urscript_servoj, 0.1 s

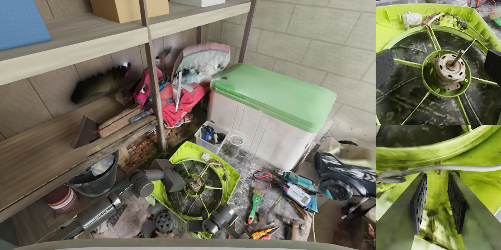R joints 115 -97 -131 -60 -2 69 42, 383 -84 51, 34 1 -94, 1 -100 0, 20. L joints -102 -96 135 -77 -13 40 12, 576 9 213, 46 -62 -64, -80 -60 0, 94. Torso joints 200. Base. Camera 58 2 1023, 74 0 -67, 0 -100 1
servoj([2.0036, -1.6932, -2.2847, -1.0515, -0.0315, 1.1964, 0.7268]) # right
rq_move(201) # right
servoj([-1.7789, -1.6796, 2.3604, -1.3484, -0.2325, 0.7022, 0.2067]) # left
rq_move(0) # left
set_torso([0.200])
set_base([0.000, 0.000, 0.0000])

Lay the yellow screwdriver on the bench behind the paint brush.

servoj([1.9727, -1.6764, -2.2719, -1.2034, -0.0417, 1.3141, 0.7170]) # right
set_base([0.000, 0.000, 0.0004])
